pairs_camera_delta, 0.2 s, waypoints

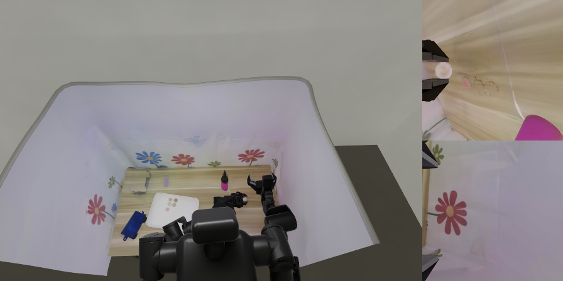R 262 175 1190, -3 -61 79, 100 -8 -2, 107. L 209 365 1370, 59 16 79, -3 -97 22, 25. Camera 1388, -2 -57 -82

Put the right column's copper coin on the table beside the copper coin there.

R: position x=+0 y=+0 z=+0 rotation rx=+0.0 ry=+0.0 rz=-0.1 | L: position x=+12 y=+6 z=+16 rotation rx=+0.6 ry=-0.2 rz=+1.1 grip=-10
